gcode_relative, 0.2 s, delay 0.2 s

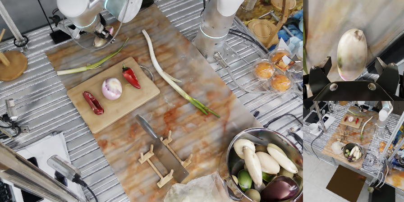R 415 -282 40, -25 -38 -89, 55 -81 19, 82. Camera 623 546 990, -24 -39 -89, -88 48 2

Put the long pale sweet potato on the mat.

G91 G1 X2.2 Y4.1 Z10.9 A0.0 B0.0 C0.0 S82.9
